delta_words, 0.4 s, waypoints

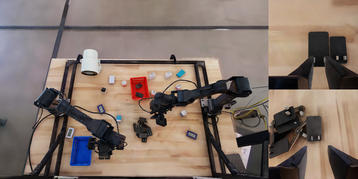R 112 976 268, -57 80 -21, 2 27 96, 27. L -142 986 73, -1 91 -41, -100 -1 0, 14. Camera 1041, 1 91 41, 100 -1 0

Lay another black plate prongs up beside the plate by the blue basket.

R left 2 down 4 near 2 tipaway 0 close 1 L down 4 tipaway 0 close 7
